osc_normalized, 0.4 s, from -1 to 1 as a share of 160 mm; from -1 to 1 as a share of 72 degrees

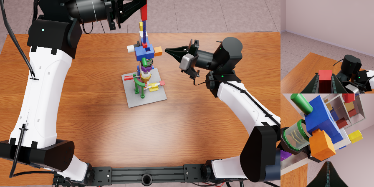R 407 -75 324, 32 95 0, 49 -17 86, 0. L 409 24 519, 25 -97 -3, -95 -25 18, 13. Camera 58 35 795, 37 -1 -93, -2 -100 1

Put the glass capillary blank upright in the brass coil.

[0.001, -0.001, 0.003, 0.000, 0.000, 0.000, 1.00, 0.017, -0.024, -0.134, 0.002, -0.032, -0.009, 1.00]
